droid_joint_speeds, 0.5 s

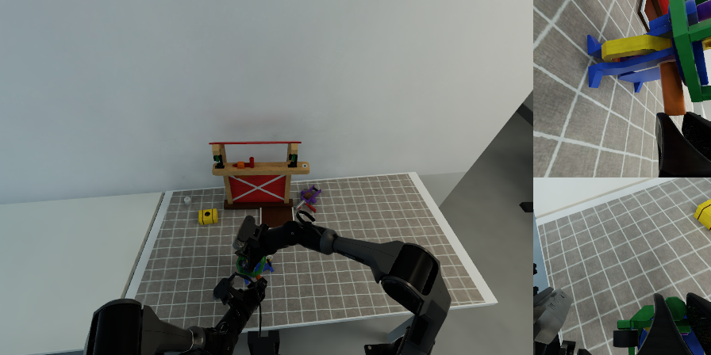R joints 50 106 -72 43 24 -53, 279 98 147, 25 66 -71, 93 -36 -1, 18. L joints -78 90 -19 -62 -48 -49, 204 46 70, 74 -46 -49, 21 -54 82, 15. Camera -101 43 889, 67 -4 -75, -6 -100 0

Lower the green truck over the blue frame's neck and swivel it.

[0.15, -0.04, 0.05, -1.20, -0.22, 1.52, 1.00, 0.00, 0.00, 0.00, 0.00, 0.00, 0.00, 1.00]
